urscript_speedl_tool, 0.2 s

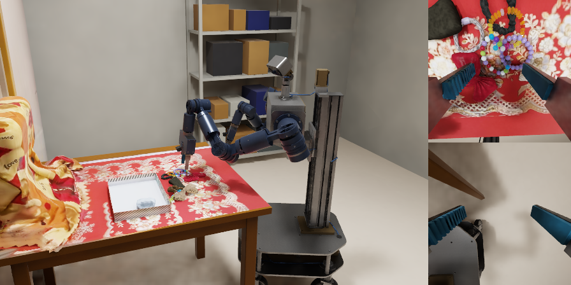R 80 928 2449, -33 95 3, 10 0 100, 92. L -149 785 1830, -12 99 -3, -30 -1 95, 69. Base. Head 28 41. Camera 846, 0 34 94, 100 0 0

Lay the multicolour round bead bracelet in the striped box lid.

speedl(in_tool([0.000, 0.000, 0.000, 0.00, 0.00, 0.00]), a=5) # right
rq_move(1) # right
speedl(in_tool([0.007, -0.110, 0.005, 0.12, -0.08, -0.76]), a=5) # left
rq_move(66) # left
set_base([0.000, 0.000, 0.00])
set_head([0.00, 0.00])
